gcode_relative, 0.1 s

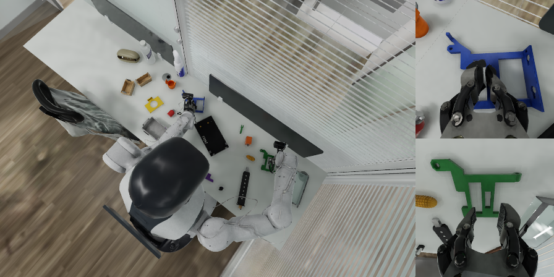R 513 -364 62, 10 -3 -99, 41 -91 7, 41. L 500 336 33, 70 44 -56, 53 -84 0, 0. Camera 139 -96 1312, 17 13 -98, 63 -77 1

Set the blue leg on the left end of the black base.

T1 G91 G1 X0.0 Y0.0 Z0.0 A0.0 B0.0 C0.0 S41.6
T2 G91 G1 X-0.9 Y-5.7 Z2.2 A-3.6 B4.9 C0.3 S40.0
